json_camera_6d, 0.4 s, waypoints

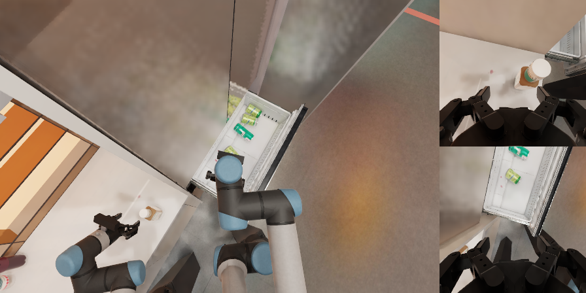R 19 138 853, -2 27 96, 97 23 -5, 85. L -392 314 933, 25 -14 96, 93 30 -20, 85. Camera 1432, 0 -30 -95
{"right": {"position": [0.019, 0.138, 0.853], "rotation": [0.233, -0.934, 0.270, 0.972, 0.228, -0.049], "gripper": 0.085}, "left": {"position": [-0.392, 0.314, 0.933], "rotation": [0.256, -0.944, -0.207, 0.934, 0.297, -0.197], "gripper": 0.085}}

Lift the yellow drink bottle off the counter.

{"right": {"position": [0.019, 0.138, 0.853], "rotation": [0.233, -0.934, 0.270, 0.972, 0.228, -0.049], "gripper": 0.085}, "left": {"position": [-0.376, 0.337, 0.956], "rotation": [0.270, -0.841, -0.468, 0.900, 0.393, -0.187], "gripper": 0.085}}
